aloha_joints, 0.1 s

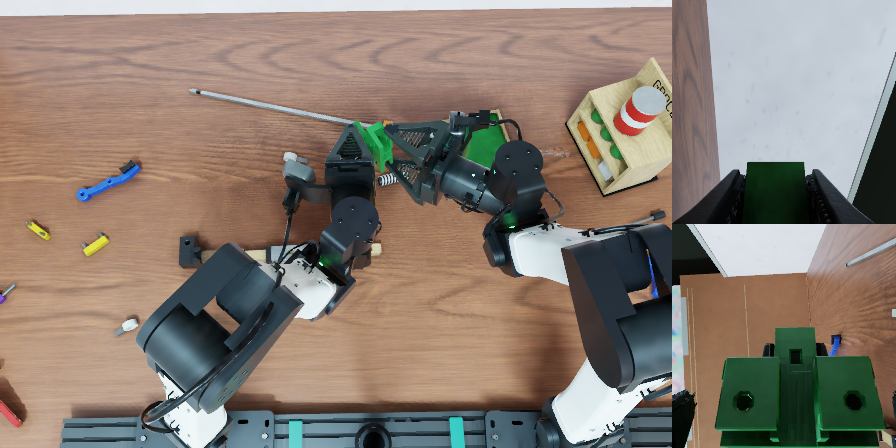R joints 16 106 39 61 -45 87, 393 -25 172, 50 86 -9, -6 -6 -100, 93. L joints -42 110 40 65 -39 -98, 414 35 165, 100 -2 -6, 6 7 100, 26. Camera 22 31 905, 33 3 -94, 0 -100 -4
[-0.728, 1.926, 0.704, 1.132, -0.685, -1.715, 0.27, 0.281, 1.849, 0.686, 1.061, -0.784, 1.519, 0.99]

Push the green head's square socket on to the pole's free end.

[-0.728, 1.926, 0.704, 1.132, -0.685, -1.715, 0.00, 0.279, 1.848, 0.685, 1.048, -0.764, 1.515, 1.00]
